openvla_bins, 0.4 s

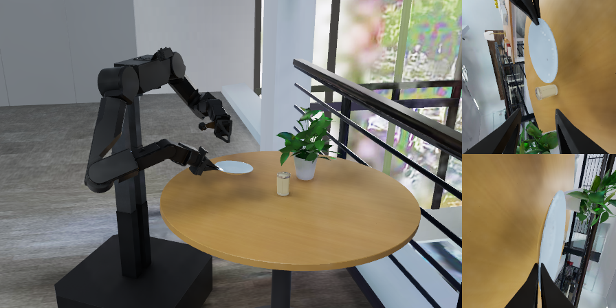R -59 55 1827, 80 34 49, 45 -89 -12, 2. L -12 -72 1983, 32 67 -67, -14 73 67, 39. Camera 797, 0 -94 -34

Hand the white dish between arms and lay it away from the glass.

137 116 139 128 118 123 0 128 128 128 128 128 128 97
